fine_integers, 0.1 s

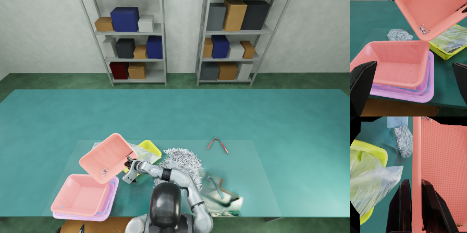R 278 264 255, 30 77 -56, 16 54 83, 9. L -27 397 319, 95 16 -27, 15 -99 -6, 82. Camera -75 -26 1082, 66 3 -75, 4 -100 0
27847,26411,25523,4227,25786,13528,895,-2714,39660,31876,-23939,-1215,-18090,8180

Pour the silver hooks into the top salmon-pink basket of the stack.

27347,27689,25296,3979,25351,14541,0,-2721,39646,31857,-23928,-1206,-18108,8180
